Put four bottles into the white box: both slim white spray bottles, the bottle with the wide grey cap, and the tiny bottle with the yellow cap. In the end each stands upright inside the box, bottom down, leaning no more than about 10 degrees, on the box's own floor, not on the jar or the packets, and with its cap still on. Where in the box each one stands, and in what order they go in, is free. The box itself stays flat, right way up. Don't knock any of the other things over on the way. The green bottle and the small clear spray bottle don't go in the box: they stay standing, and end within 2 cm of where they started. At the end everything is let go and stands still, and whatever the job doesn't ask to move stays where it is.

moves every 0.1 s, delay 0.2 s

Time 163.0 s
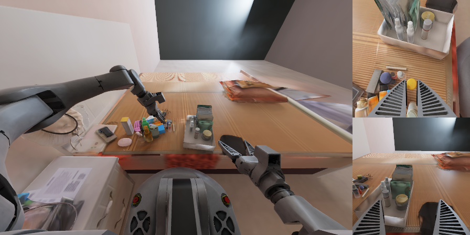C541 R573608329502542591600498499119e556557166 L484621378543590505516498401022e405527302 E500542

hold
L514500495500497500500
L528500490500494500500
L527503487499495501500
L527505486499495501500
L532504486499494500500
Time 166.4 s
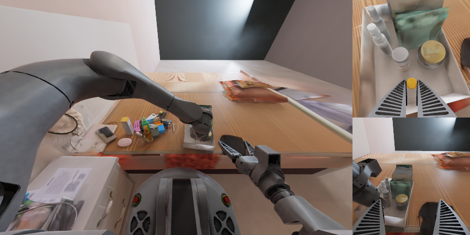C541 R573608329502542591600498499119e556557166 L544647360517590539594497465022e465513319 E500542

L500501503501500500516
L499501503500499500511
L499501502
L498501502
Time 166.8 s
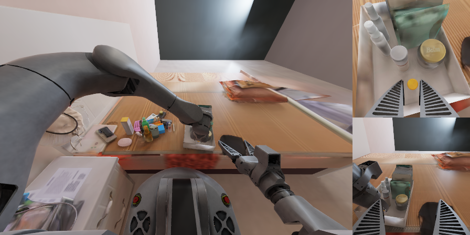C541 R573608329502542591600498499119e556557166 L544647361517590539594497465036e467511318 E500542

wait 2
L497489496
L495477490
L495463486
L494457484e491461492
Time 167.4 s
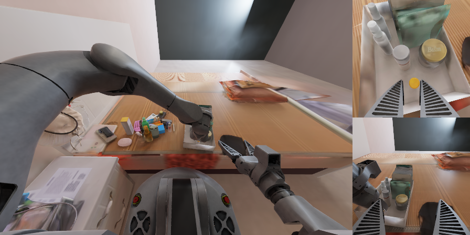C541 R573608329502542591600498499119e556557166 L543643358517591539594498465036e466508318 E500542

L495462487e495463490
L496467492
L498482496
L499493500
